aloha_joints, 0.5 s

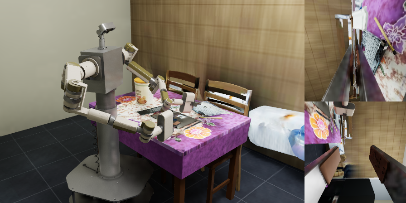R joints -19 36 -71 6 -58 -22, 599 -260 255, 29 96 -1, 0 1 100, 50. L joints 34 85 -66 7 113 -24, 621 311 147, 57 78 -24, -15 -19 -97, 2. Camera 932 -1621 863, -32 89 -34, 94 34 0
[0.591, 1.480, -1.153, 0.124, 1.976, -0.417, 0.03, -0.331, 0.625, -1.233, 0.105, -1.004, -0.378, 0.60]

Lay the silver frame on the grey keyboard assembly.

[0.522, 1.443, -0.922, -0.320, 2.104, -0.670, 0.00, -0.331, 0.625, -1.233, 0.105, -1.004, -0.378, 0.59]
